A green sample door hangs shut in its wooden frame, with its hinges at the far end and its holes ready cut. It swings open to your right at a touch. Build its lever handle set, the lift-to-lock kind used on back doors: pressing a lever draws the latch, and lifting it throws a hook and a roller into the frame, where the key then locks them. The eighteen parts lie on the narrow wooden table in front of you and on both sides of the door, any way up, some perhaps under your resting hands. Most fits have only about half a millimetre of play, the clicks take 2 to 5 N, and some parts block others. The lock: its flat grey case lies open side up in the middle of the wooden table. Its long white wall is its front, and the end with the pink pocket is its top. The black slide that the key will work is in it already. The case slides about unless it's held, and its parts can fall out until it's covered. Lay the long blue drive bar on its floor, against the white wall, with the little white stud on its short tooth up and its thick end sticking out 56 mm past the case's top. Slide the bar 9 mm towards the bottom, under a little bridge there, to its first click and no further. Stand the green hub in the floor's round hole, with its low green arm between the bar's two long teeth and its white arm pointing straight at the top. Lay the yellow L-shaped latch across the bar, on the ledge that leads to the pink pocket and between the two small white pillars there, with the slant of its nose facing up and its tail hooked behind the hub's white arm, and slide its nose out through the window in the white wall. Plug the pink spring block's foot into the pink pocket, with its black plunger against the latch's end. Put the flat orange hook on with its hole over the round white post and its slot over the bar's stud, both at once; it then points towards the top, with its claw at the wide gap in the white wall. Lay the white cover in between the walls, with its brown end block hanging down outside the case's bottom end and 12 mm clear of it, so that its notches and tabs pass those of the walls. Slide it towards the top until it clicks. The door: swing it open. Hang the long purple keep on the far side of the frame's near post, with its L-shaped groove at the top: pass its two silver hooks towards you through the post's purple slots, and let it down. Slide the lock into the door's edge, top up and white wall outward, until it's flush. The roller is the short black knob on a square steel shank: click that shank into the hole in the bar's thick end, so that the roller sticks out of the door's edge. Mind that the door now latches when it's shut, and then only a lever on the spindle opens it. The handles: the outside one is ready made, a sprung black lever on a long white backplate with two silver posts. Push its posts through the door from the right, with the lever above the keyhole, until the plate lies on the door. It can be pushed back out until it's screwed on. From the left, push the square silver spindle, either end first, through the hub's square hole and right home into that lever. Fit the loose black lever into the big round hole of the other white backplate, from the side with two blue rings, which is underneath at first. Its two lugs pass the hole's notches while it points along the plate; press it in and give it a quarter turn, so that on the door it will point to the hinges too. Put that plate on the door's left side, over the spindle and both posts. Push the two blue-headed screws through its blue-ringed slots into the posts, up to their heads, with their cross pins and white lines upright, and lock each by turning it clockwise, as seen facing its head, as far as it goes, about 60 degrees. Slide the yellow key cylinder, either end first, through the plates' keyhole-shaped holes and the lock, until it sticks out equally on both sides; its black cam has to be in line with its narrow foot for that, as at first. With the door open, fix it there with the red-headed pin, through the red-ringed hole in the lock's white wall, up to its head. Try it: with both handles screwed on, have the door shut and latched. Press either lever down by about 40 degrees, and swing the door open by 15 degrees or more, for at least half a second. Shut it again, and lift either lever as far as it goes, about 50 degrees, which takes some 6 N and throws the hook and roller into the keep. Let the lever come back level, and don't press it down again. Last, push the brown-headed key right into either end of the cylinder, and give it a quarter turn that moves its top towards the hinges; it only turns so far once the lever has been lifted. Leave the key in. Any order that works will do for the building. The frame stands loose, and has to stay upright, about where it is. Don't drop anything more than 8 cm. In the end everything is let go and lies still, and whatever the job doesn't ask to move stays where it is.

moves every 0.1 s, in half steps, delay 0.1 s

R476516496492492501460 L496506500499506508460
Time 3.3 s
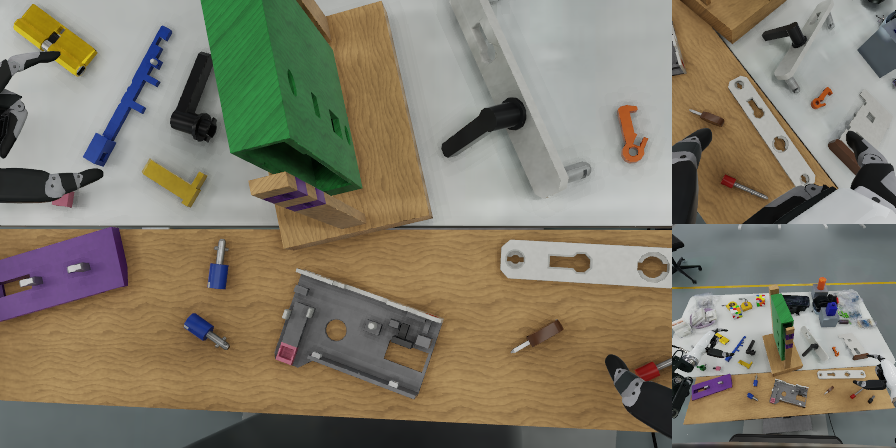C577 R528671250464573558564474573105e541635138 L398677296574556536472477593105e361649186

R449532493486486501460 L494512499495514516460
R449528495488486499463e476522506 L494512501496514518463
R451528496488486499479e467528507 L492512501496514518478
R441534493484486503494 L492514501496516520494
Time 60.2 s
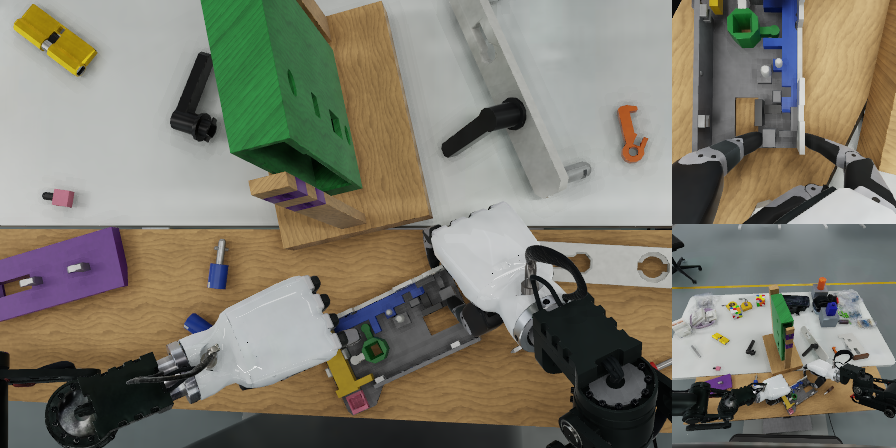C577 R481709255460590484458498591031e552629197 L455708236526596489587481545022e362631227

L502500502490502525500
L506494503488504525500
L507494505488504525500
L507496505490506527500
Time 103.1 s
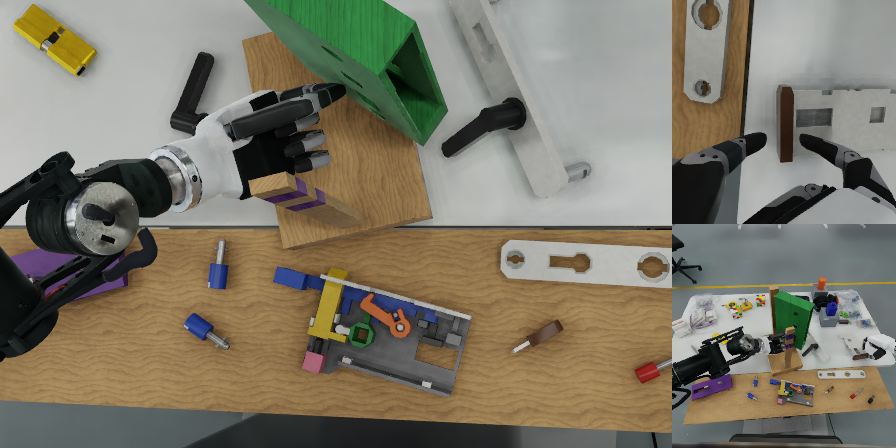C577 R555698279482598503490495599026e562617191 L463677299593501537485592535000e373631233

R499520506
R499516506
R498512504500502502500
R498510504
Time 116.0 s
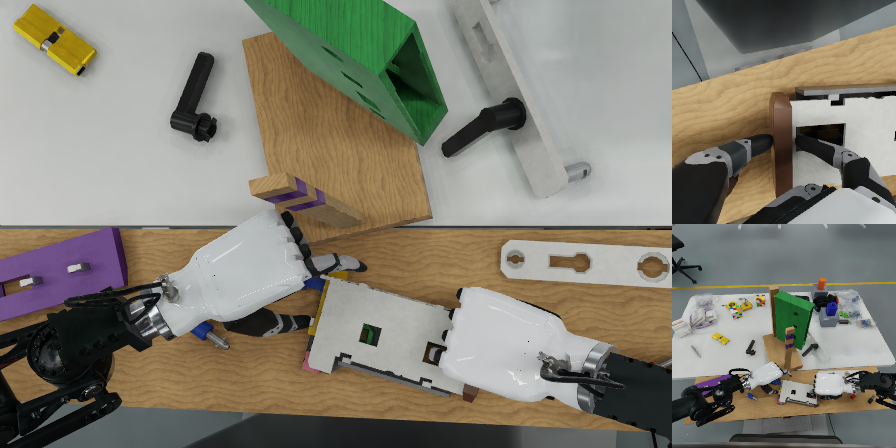C577 R489706235477597489406482529017e558615201 L456704251561578487569457558084e360640215

R502500496504500498490
R502500496506500497490
R501500494
R502500496504500500490
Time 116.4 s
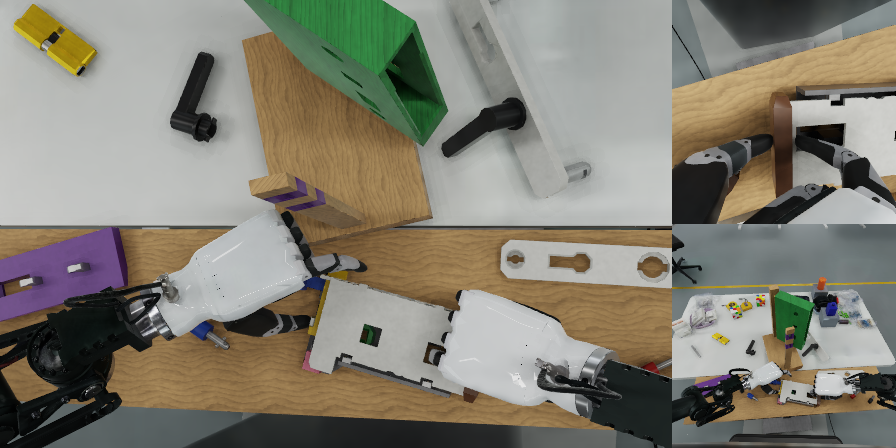C577 R489706234479597491406482529017e558615201 L456704251561578487569457558084e360640215

R500502496
R500502496504500500490
R500502496504498500490
R500500496
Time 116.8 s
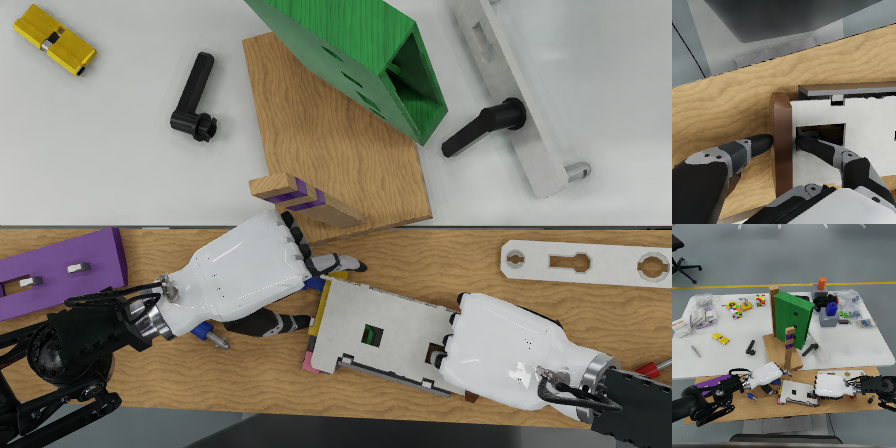C577 R489707234479598495406481528017e559615200 L456704251561578487569457558084e360640215

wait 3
R498500498
R498500496
R498500496
R497500494
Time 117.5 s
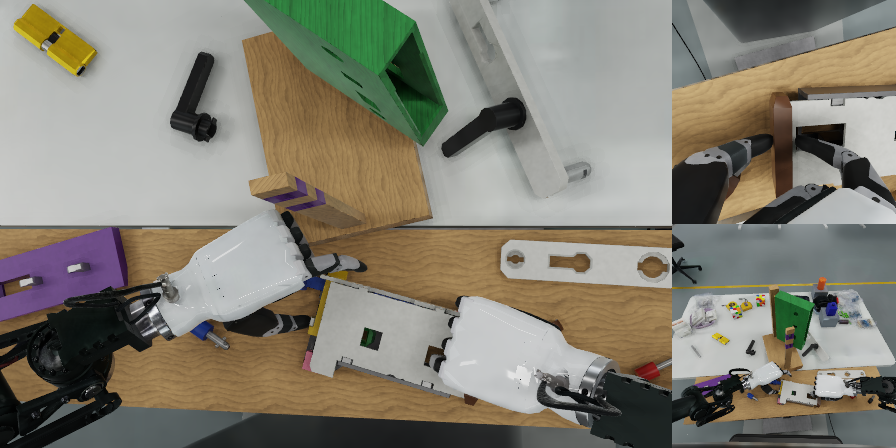C577 R489706234479598495406481527017e559615200 L456704251561578487569457558084e360640215

R498502496498502498490
R500502496
R500502498496500500490
hold
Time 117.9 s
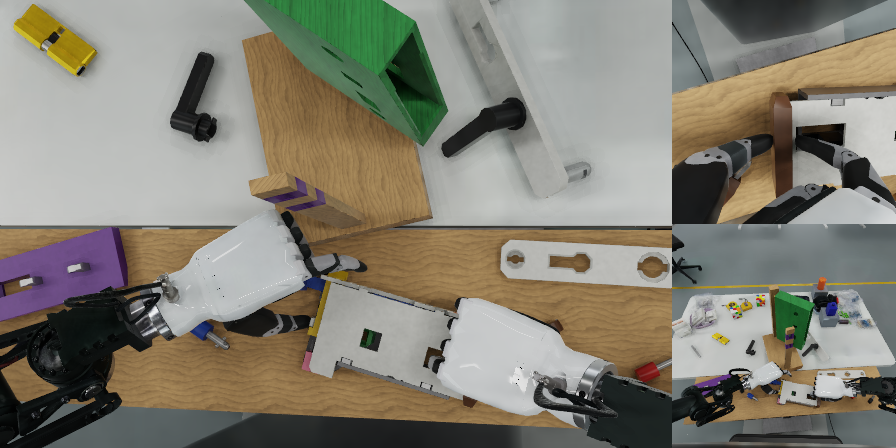C577 R489707233479598493406482529017e559615200 L456704251561578487569457558084e360640215

R500502502498498500490
R498502502496500502490
hold
R500502500496500500490
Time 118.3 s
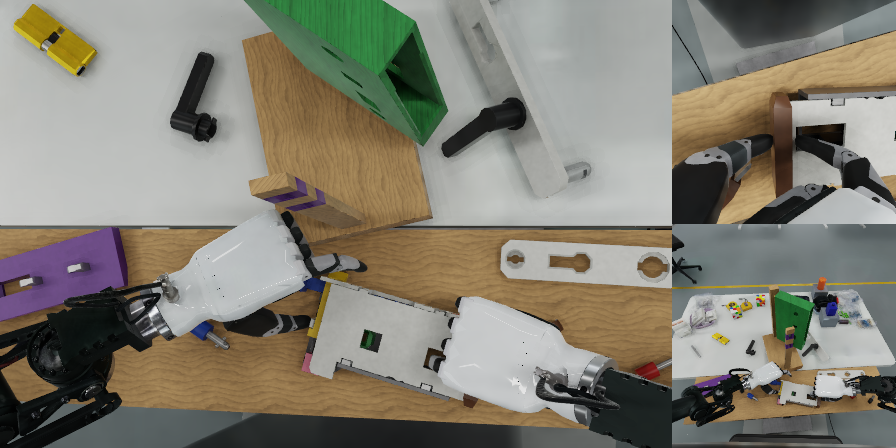C577 R489707233479597492406482528017e558615201 L456704251561578487569457558084e360640215

hold
R500502502496500502490
R500502502
R500504500496500500490
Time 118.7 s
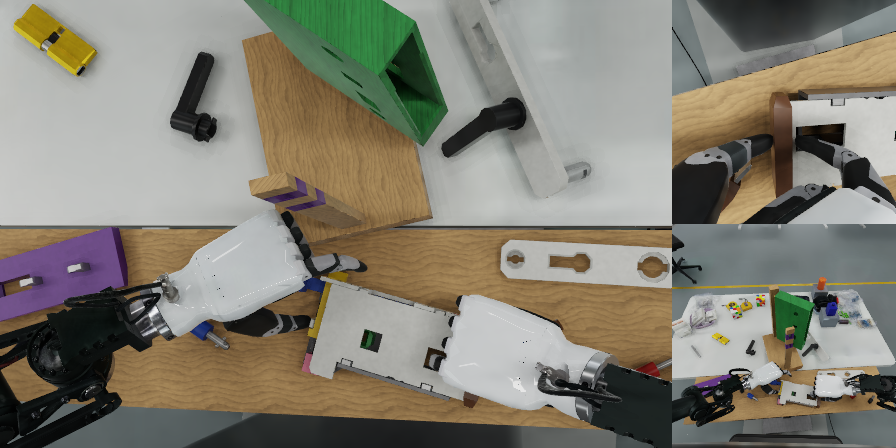C577 R489707233478597490406482529017e558616201 L456704251561578487569457558084e360640215

hold
hold
hold
hold
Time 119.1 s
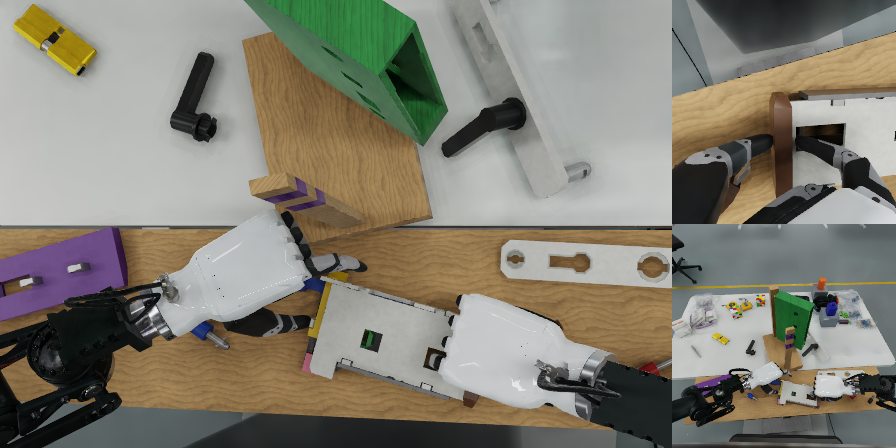C577 R489708233478597489406482529017e558616201 L456704251561578487569457558085e360640215

hold
hold
hold
R500500502498500498490
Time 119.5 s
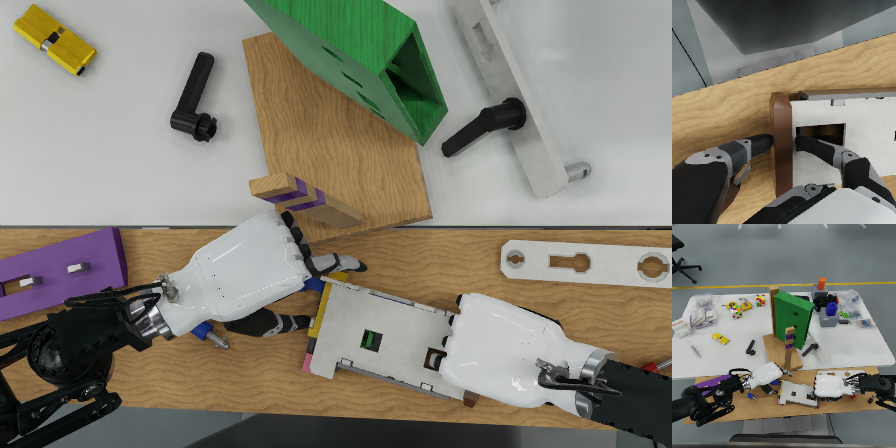C577 R489708233478597488406482529017e557616201 L456704251561578487569457558085e360640215

R500498502497500494490
R498500502
R496500500
R494500501
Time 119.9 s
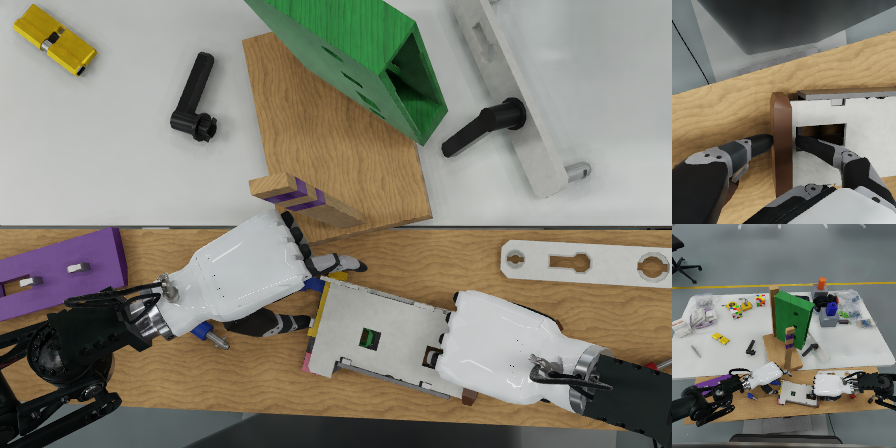C577 R489707234480597487406485529017e557616202 L456704251561578487569457558085e360640215

R492500501
R490500501
R488498501
R486498501
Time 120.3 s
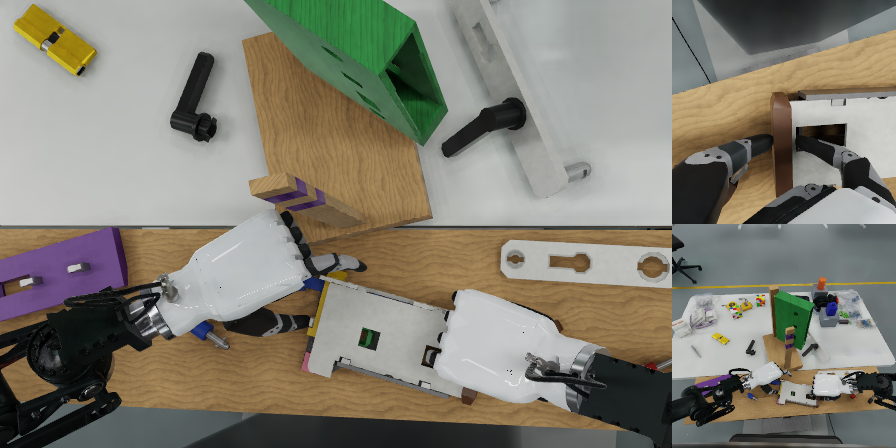C577 R488708234481597487406486529017e557616203 L456704252561578487569457558085e360640215

R488498501
R486496501
R488496501
R488496501
